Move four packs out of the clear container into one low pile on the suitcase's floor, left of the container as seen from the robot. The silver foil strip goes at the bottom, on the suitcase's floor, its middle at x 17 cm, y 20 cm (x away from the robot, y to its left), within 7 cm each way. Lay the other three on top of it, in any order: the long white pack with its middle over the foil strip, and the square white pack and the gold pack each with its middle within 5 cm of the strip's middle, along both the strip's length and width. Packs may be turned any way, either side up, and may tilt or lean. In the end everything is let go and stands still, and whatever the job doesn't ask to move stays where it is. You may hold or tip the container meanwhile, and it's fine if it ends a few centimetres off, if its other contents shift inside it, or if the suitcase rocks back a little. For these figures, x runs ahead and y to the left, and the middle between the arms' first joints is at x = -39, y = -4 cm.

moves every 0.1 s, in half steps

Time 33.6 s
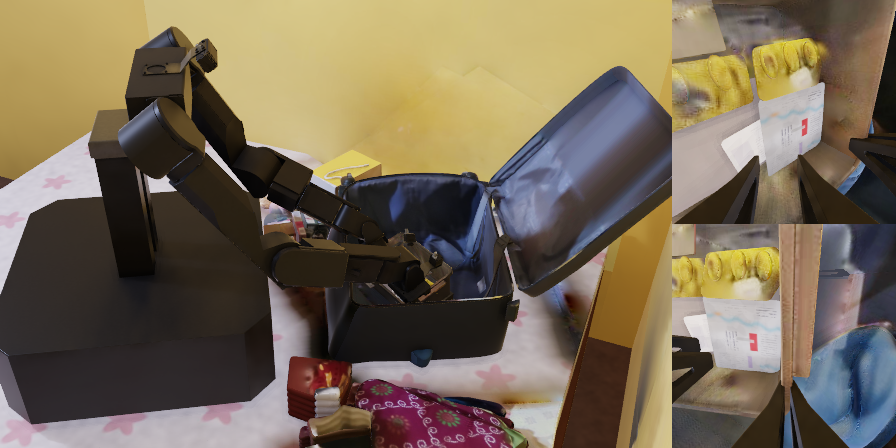C535 R548807606520594529558512419004e475737554 L542810624550577461521446419028e453742671

L496502497
hold
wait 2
L510494516
L520488529500498498500
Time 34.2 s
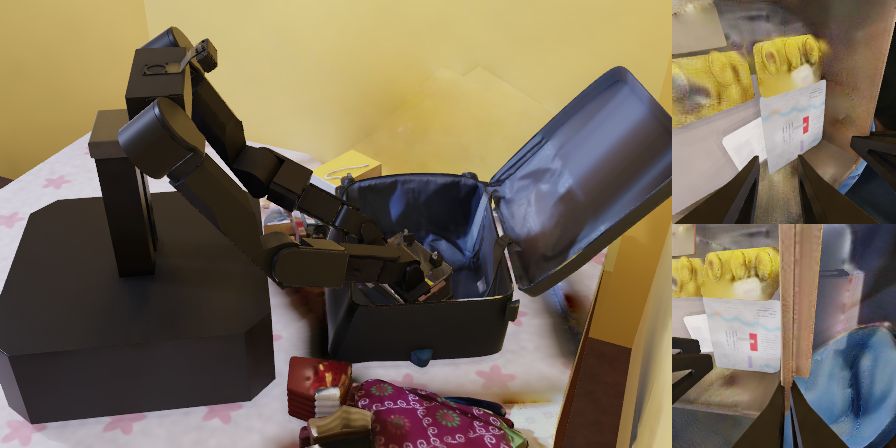C535 R548807606520594529558512419004e475737554 L541811625550578461521446419029e453742672

L530488543
L540484546
L531494535
L518510527
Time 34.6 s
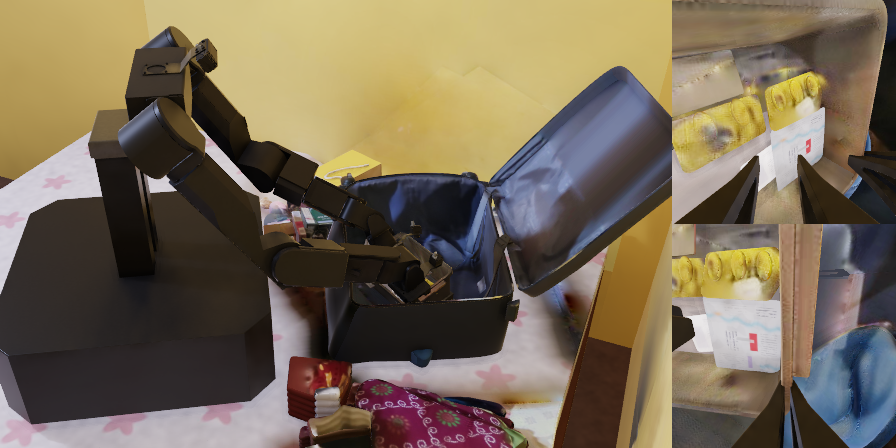C535 R548807606520594529558512419004e475737554 L546808629551576461519446418029e456739674

L508520517
L504522513
L508510503
L511504495
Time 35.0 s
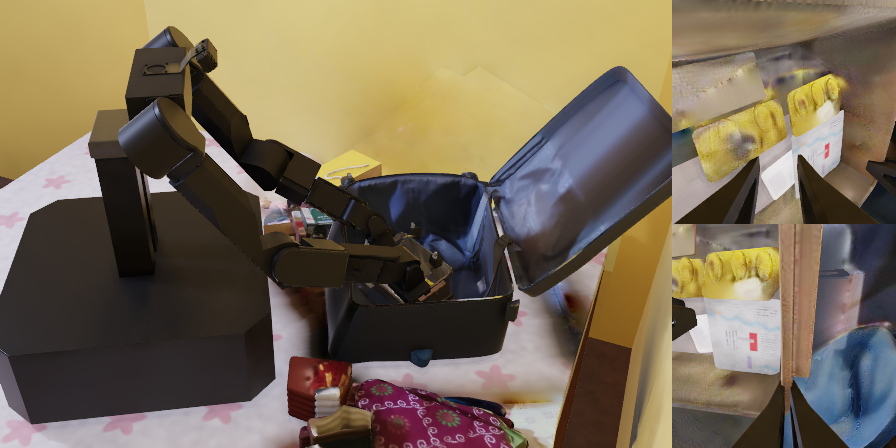C535 R548807606520594529558512419004e475737554 L547811632551577462519446418029e458738674

L508504487
L505508482
L505506477
L505508477
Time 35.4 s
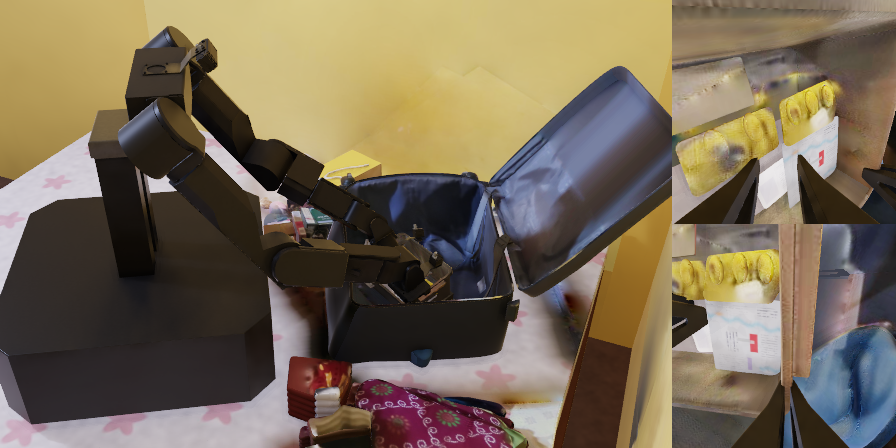C535 R548807606520594529558512419004e475737554 L548811630552577462520446418029e460736672

L503506480
L504506484
L507504483
L507504481
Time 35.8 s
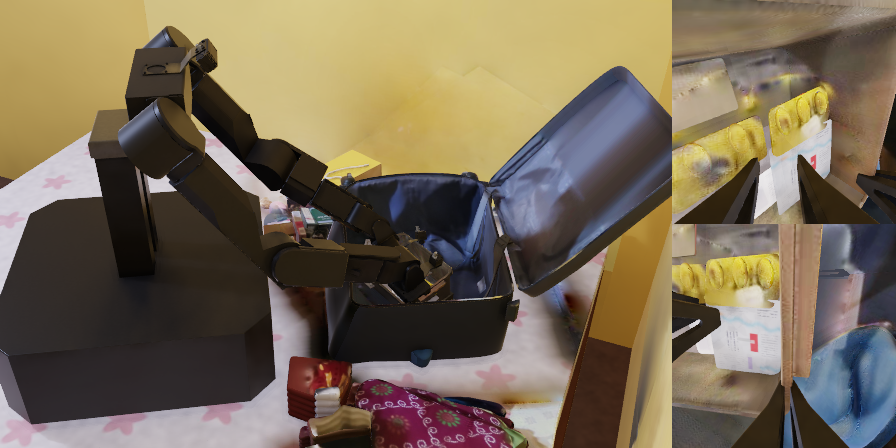C535 R548807606520594529558512419004e475737554 L550811628552577462520446418029e463735669

L502506484
L499506492
L497506493
L497504493
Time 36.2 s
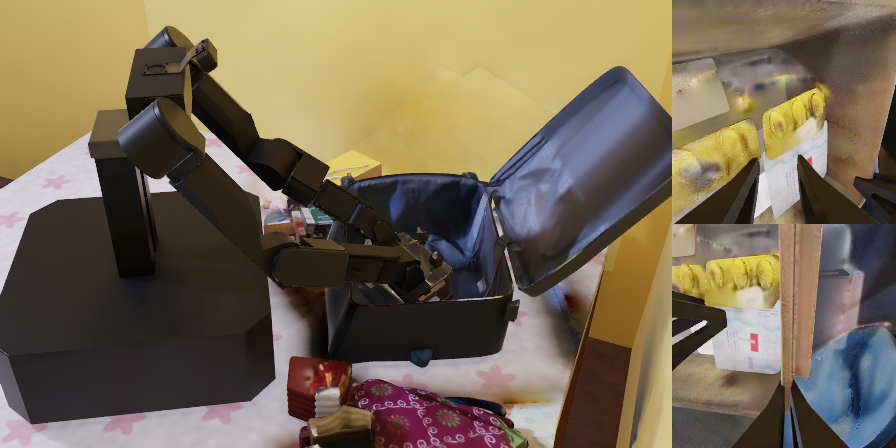C535 R548807606520594529558512419004e475737554 L550811627551577462520446418029e464734668

L499504494
L501502494
L497504495
L497504495
L499500496
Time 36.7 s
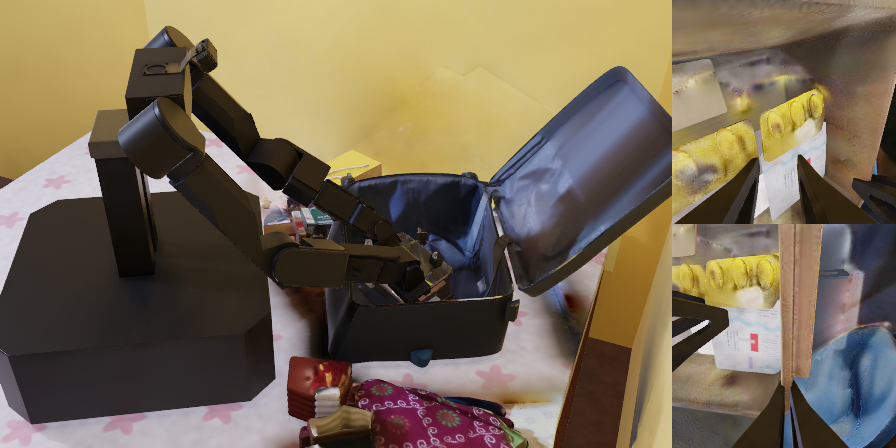C535 R548807606520594529558512419004e475737554 L551811626551577462520446418029e464733667

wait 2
L503500492
L506500489
L502498488496502497500
L500494488493502495500
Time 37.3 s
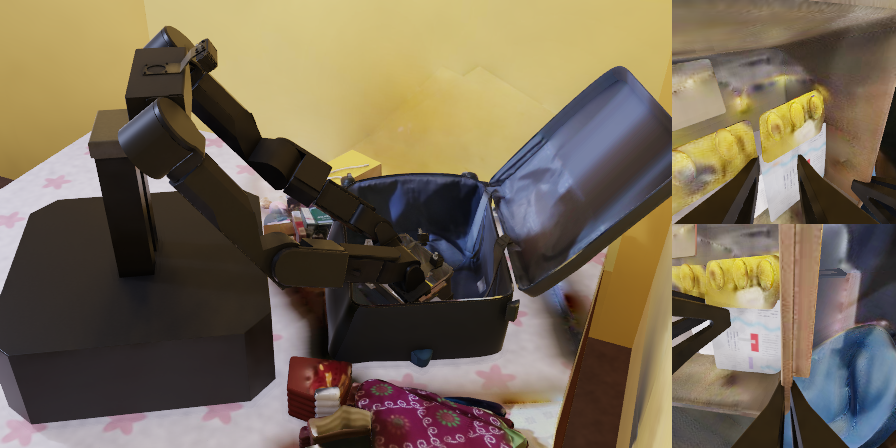C535 R548807605520594528557512419004e475737554 L551811625552576461520445419029e465733666

R499498504 L496488485489504490500
R499500506 L492484487488506486500
R499500506 L490480482486506484500
R499498506 L497478492490504486500
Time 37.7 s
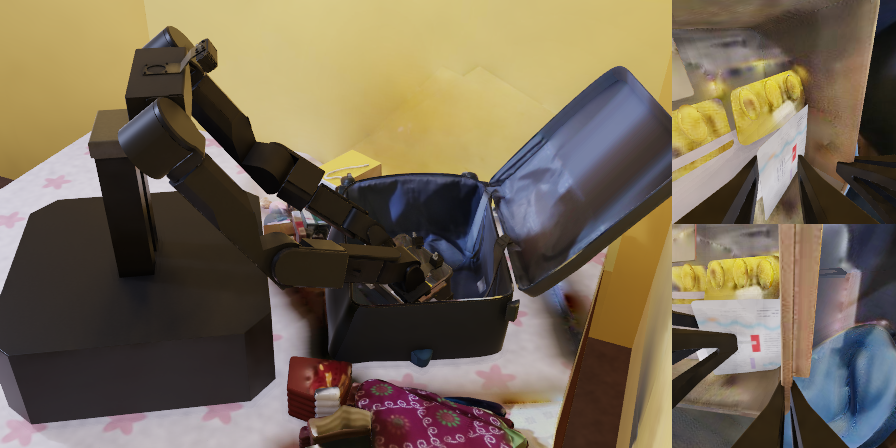C535 R548807605520594528557512419004e475737554 L548810620555569453514437424029e460737668

R499498506 L502480500493502489500
R499498504 L504486503495502491500
L499490504495500491500
R501502496 L499494506497500493500
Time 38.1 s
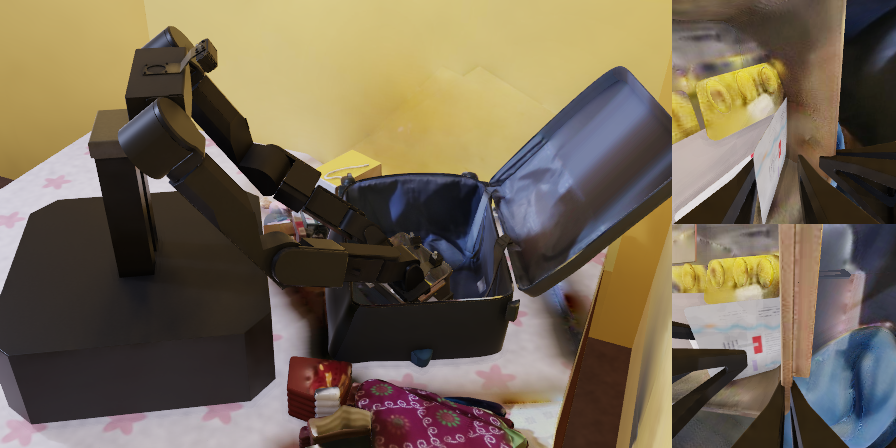C535 R548807606520594529558513419004e475737554 L547809618557565449510433426029e458738668

R501502496 L497496506e496502516
L501494510
L502494512507504497500
L507490511
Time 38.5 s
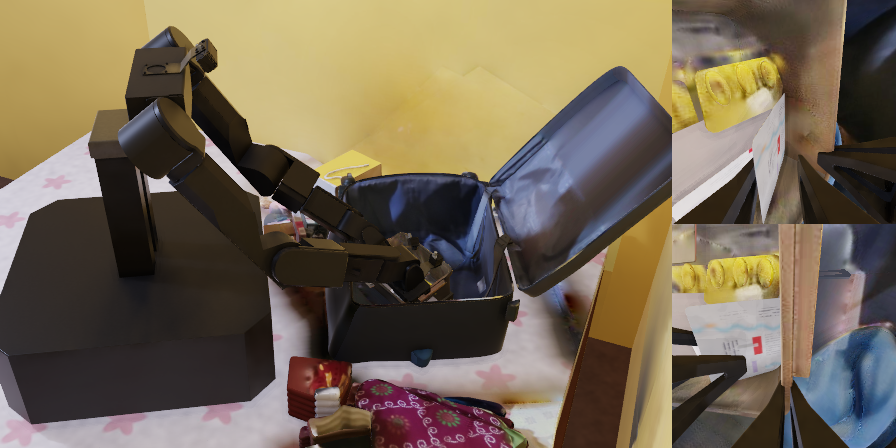C535 R548807606520594529558513419004e475737554 L547809618558563449511432428029e458739669

L505492509
L505492509
L505494509
L503496508
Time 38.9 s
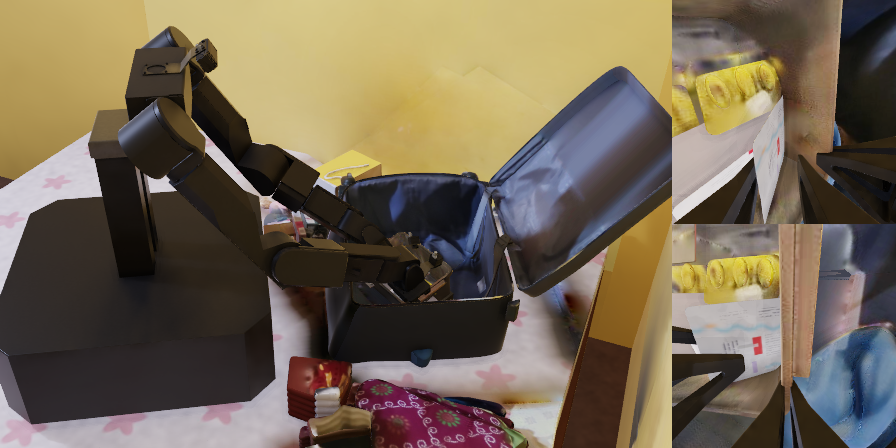C535 R548807606520594529558513419004e475737554 L547808618558563449510432427029e457739669

L503498507
L502496502
hold
hold
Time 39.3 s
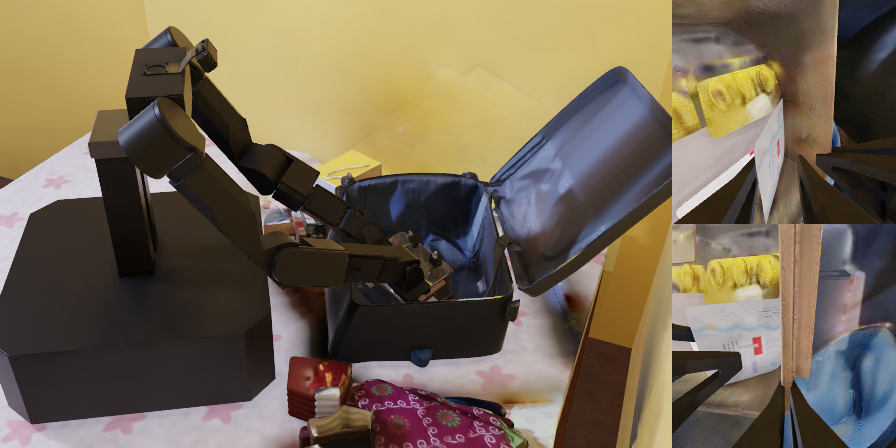C535 R548807606520594529558513419004e475737554 L547808619558563449509432427029e457739670

hold
hold
L500502502500500500495
L500502502500500500495
L499504504500500500490
